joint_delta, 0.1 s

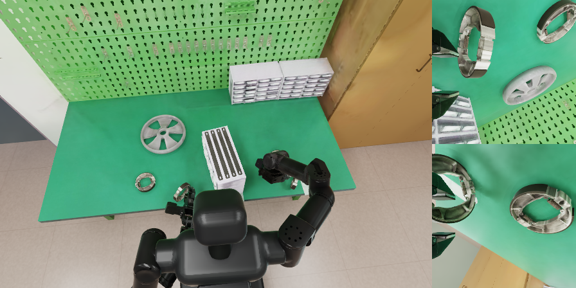R joints -70 -45 100 -84 -112 82 -85, 440 -422 112, 32 -75 -59, 57 -34 75, 45. L joints 28 17 -35 -122 56 -28 47, 361 143 113, 87 14 -47, 48 -43 76, 45. Camera -119 5 1371, 52 -2 -85, -6 -100 -2

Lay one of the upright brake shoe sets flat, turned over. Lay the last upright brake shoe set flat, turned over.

R476532559538463477480501 L497481491534475473484501
